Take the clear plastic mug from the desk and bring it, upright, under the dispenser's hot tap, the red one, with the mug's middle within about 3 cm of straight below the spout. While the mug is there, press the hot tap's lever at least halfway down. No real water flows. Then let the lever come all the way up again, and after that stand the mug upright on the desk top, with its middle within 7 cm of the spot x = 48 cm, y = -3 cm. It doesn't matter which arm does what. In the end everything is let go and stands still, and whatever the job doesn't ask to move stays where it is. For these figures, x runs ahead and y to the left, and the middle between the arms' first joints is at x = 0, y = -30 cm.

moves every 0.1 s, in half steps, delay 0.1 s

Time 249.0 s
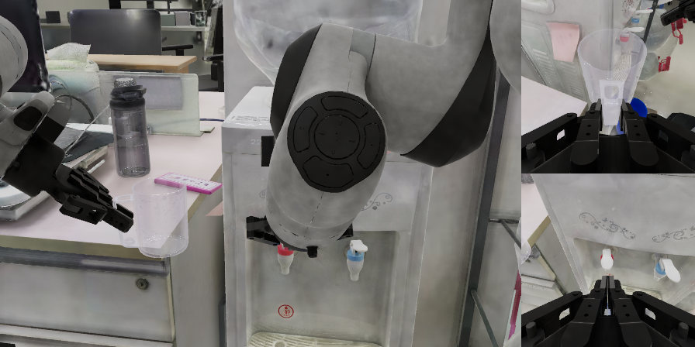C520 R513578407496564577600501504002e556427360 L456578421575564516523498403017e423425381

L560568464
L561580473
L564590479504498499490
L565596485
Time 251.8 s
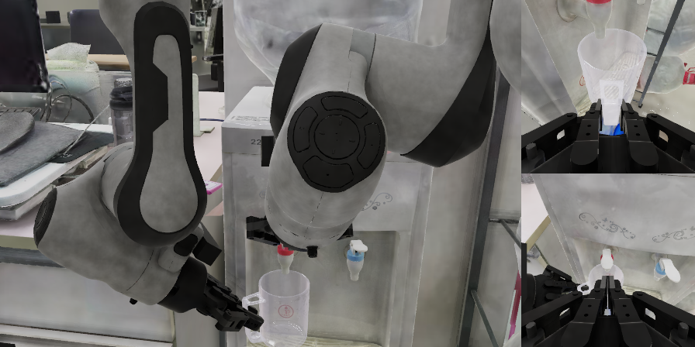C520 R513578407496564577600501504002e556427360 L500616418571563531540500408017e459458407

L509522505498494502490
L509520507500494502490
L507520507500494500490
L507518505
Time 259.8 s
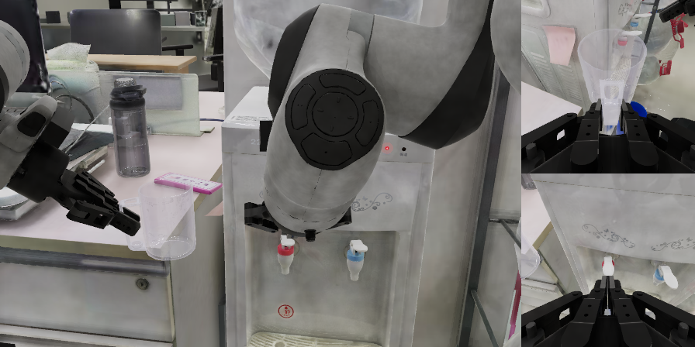C520 R513574407496564577600501504002e555424352 L457577421576562519525498403017e423425381

R496500503 L435486586501492508490
R497498505 L442494577501494508490
R497498505 L439500583501494508490
R496498503 L437506587501492508490
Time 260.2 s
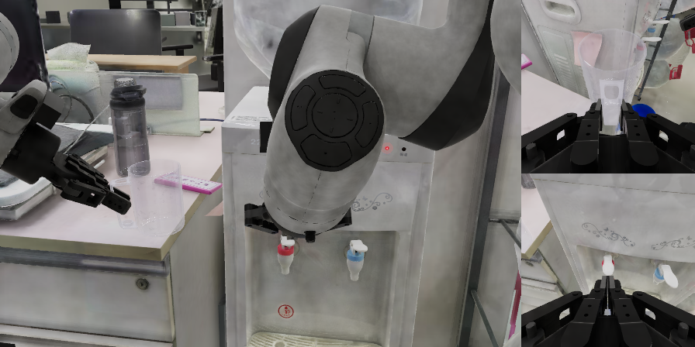C520 R513574407496564577600501504002e555424352 L452574430576561524531499405017e420424380

L432512596499492508490
L440518579499494508490
L439520583497494508490
L439522585497494508490
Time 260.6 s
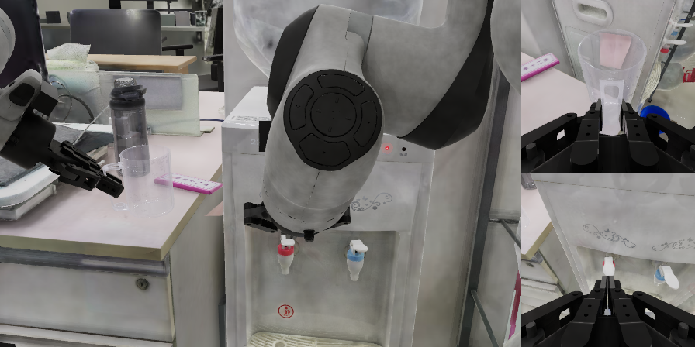C520 R513574408496564577600501504002e555424352 L446572441574561529537500407017e420425382

L436520594497494506490
L442520581499496506490
L447532572499496506490
L452542559
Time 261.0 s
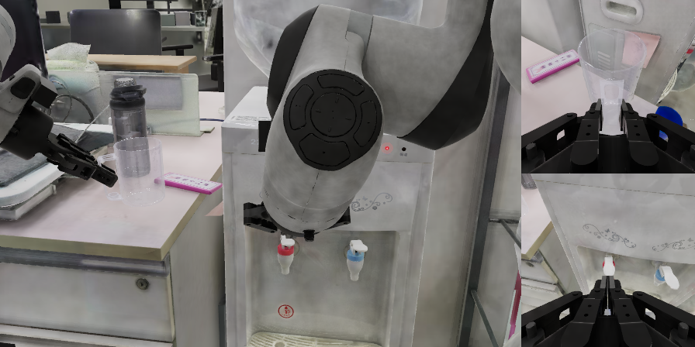C520 R513574408496564577600501504002e555424352 L441572452571562532541500409017e421427386

L457546554499498504490
L458546550
L462540546
L469540537
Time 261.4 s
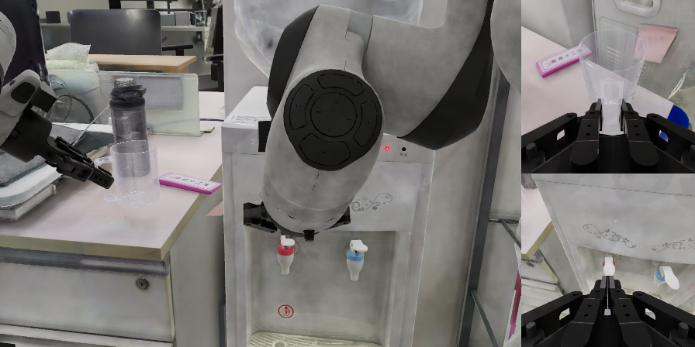C520 R513574408496564577600501504002e555424352 L438576457570563533542500409017e422430392

L472538530501498504490
L475538526
L479538521
L479538521
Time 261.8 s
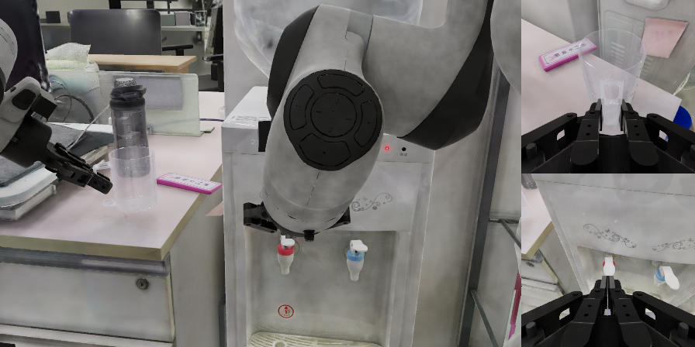C520 R513574408496564577600501505002e555424352 L437579459570563533544499410017e423433396

L481538521e489528540
L481532521e489524534
L481526521
L478522519505502503490
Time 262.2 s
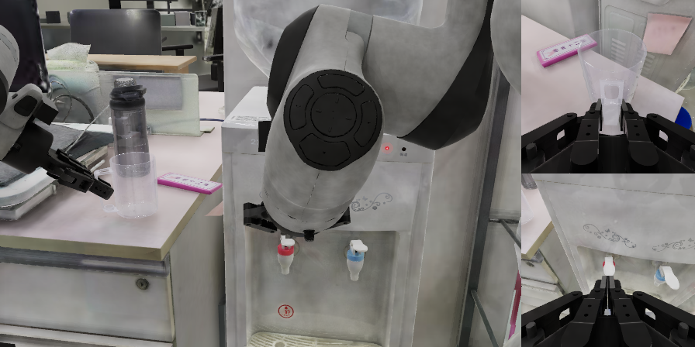C520 R513574408496564577600501505002e555424352 L437581459570564533544497410017e423435398

L478518519505502503490
L480518519505502503490
L482516515
L487514510
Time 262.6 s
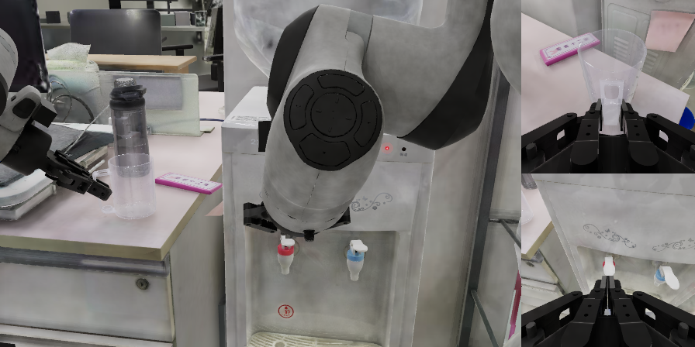C520 R513574408496564577600501505002e555424352 L435583461570564533544499410017e422436400

L495508505
L500504500
L501504496
L501504496
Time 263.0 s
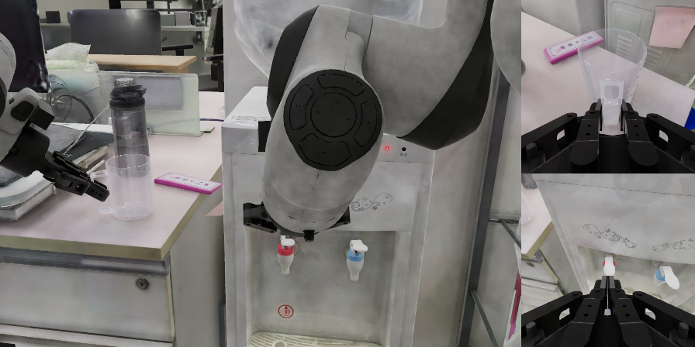C520 R512574408496564577600501505002e555424352 L434583462570563534544500410017e421437401

L501504494
R500500500500500500540 L501504494498500502530
R500500500500500500540 L501504494498500502530
R500500500500500500540 L501504494498500502528
R500500500500500500533 L500500498500500502519
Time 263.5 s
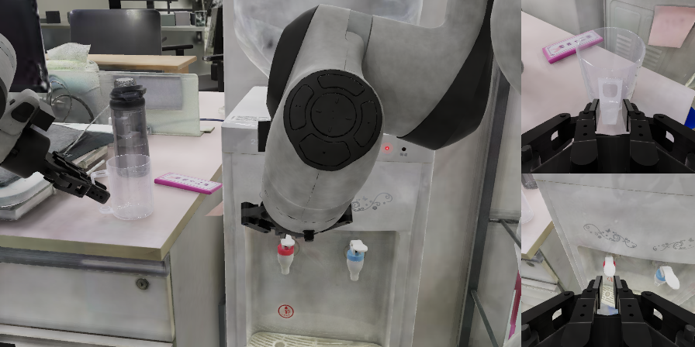C520 R512574407496564577600501505019e555424352 L434584462570563533543500410032e421437402

R500500502500500500523 L498496500500500502510
R500500502500500500513 L498494502
L498494502
L500494502
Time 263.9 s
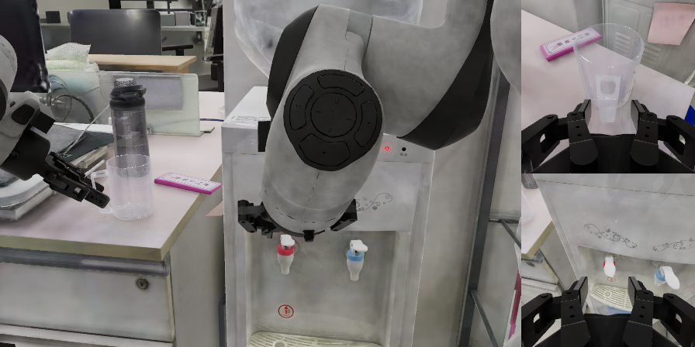C520 R512574407496564577600501505047e555424352 L434585461569564533543499410047e422437402

L500492502
L500492502
L500492502
L500494502
L500496500
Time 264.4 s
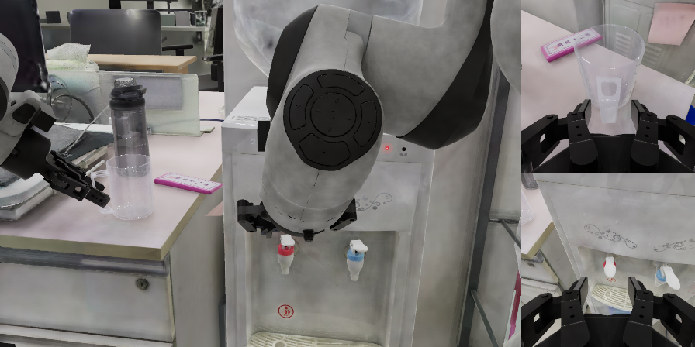C520 R512574408496564577600501505047e555424352 L434584462569564533543500410047e422437402

L498498498
R502500500500500500509 L491484495500498500509
R502500500500500500509 L486468490500498500509
R502500500500500500523 L480450485500500498522
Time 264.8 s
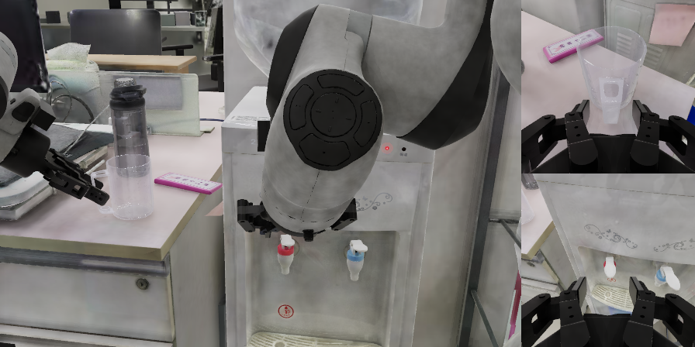C520 R512574408496564577600501505053e555424352 L434584462569564534543501410053e421436401

R502500500500500500516 L479440479498500498517
R502500500500500500513 L481438476498500498513
L487446478
R502500500500500500513 L491454477496502499512
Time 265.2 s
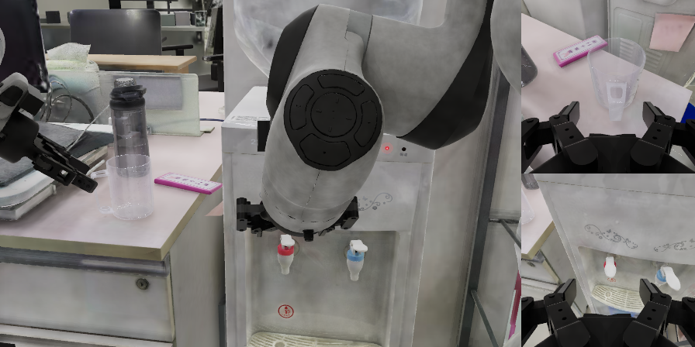C520 R512574408496564577600501505072e555424352 L430577462568564535544502410073e419432395

R502500500500500500513 L493464477496502499512
R502500500500500500509 L493472479496502499509
L493476479
L495478480
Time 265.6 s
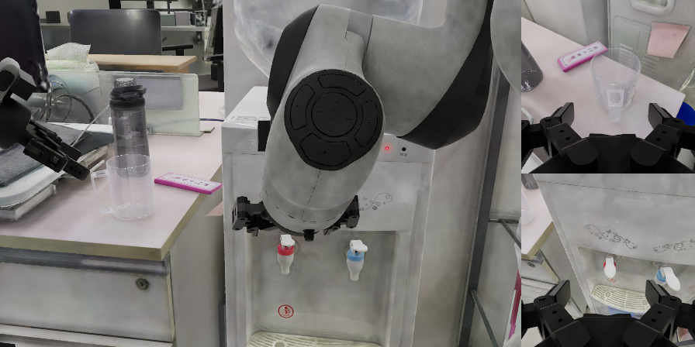C520 R512574408496564577600501505085e555424352 L429571461568564535544502410085e418429390

L493478481
L493478481
L496484482
L498488484
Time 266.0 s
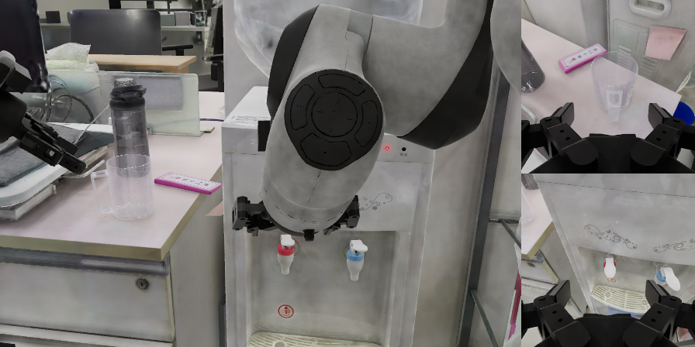C520 R512574408496564577600501505085e555424352 L428569460568564535544502410085e417428387

L500494484
L500498486
L498498486
L498500486
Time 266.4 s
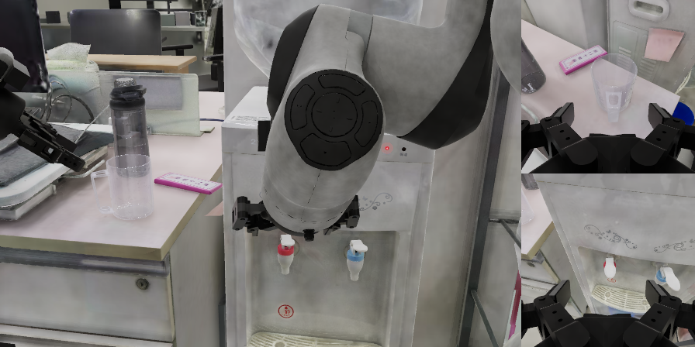C520 R512574408496564577600501505085e555424352 L428568460569564535544502410085e416427385

L498498488
L497498492
L497498496
hold
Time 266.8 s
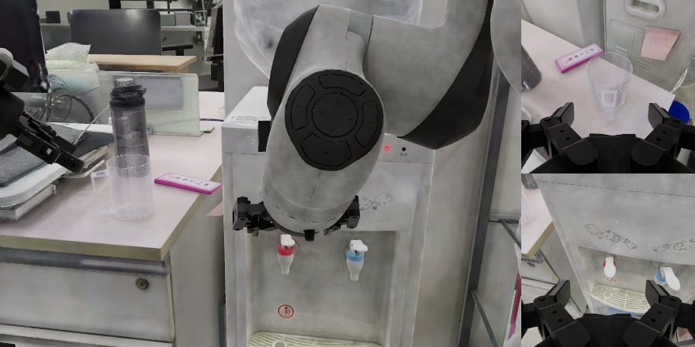C520 R512574408496564577600501505085e555424352 L428568458569564533543500410085e416427385

hold
hold
hold
hold
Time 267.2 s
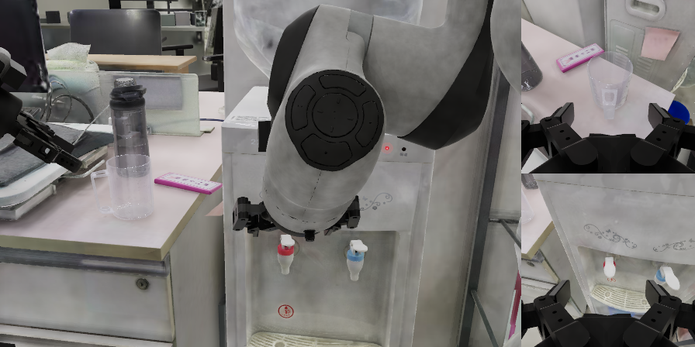C520 R512574408496564577600501505085e555424352 L427568458569564534544500410085e416426385

hold
hold
hold
hold
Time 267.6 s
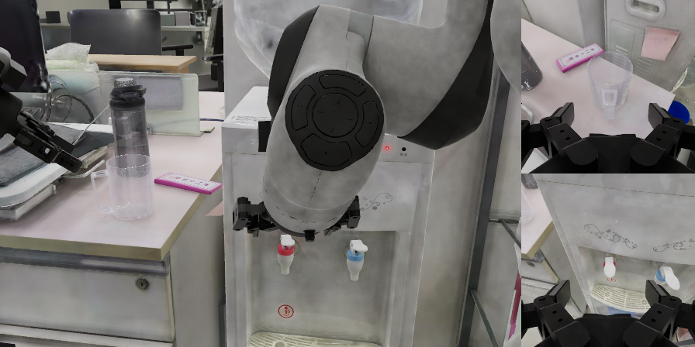C520 R512574408496564577600501505085e555424352 L427568458569564534544500410085e416426385

hold
hold
hold
hold
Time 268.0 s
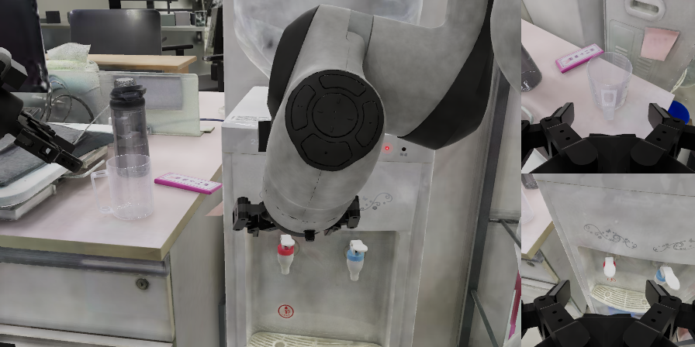C520 R512574408496564577600501505085e555424352 L428568458569564533543500410085e416426385

hold
hold
hold
